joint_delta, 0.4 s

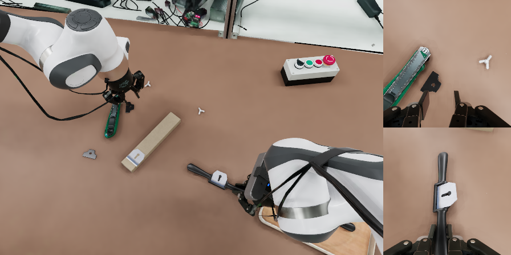R joints 58 26 -8 -129 120 163 -138, 363 -96 16, 16 55 -82, 96 -28 0, 19. L joints 3 34 -27 -113 28 148 -89, 593 286 53, 12 -3 -99, 73 -67 11, 40. Camera 158 5 771, 45 8 -89, 17 -98 0

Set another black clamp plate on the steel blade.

R500500500500500500500481 L412521582559389434099491
